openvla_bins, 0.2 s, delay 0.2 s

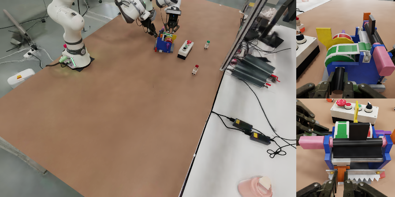R 66 -529 1363, 59 58 56, -18 77 -61, 15. L 188 -547 1388, -19 98 -5, -98 -19 6, 20. Camera 863, 6 -60 -80

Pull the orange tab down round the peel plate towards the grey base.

127 129 130 128 130 126 1 128 128 128 128 128 128 0
